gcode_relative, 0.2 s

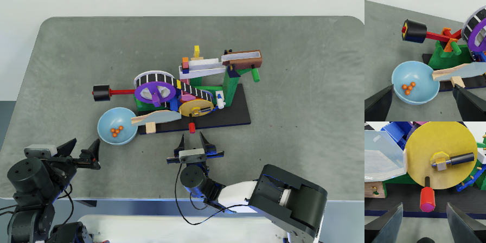R 312 -10 74, 97 12 -22, 13 -99 2, 48. L 239 271 201, 87 -24 -44, -12 -95 29, 69. Camera -2 7 851, 43 2 -90, 2 -100 -1

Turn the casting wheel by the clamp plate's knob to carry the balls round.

T1 G91 G1 X-14.2 Y-10.1 Z8.2 A0.5 B0.7 C0.1 S70.4
T2 G91 G1 X0.0 Y0.0 Z0.0 A0.0 B0.0 C0.0 S69.7
